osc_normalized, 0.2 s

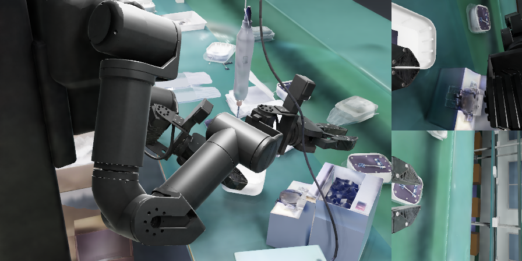R 477 -338 155, 93 -20 -30, -21 -98 0, 34. L 246 -236 62, 58 -61 -53, -73 -68 -1, 4. Camera -357 -933 754, 48 71 -51, 83 -56 0

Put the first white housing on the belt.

[0.000, 0.000, 0.000, 0.000, 0.000, 0.000, 0.38, 0.000, 0.162, 0.074, -0.003, 0.000, 0.057, 1.00]
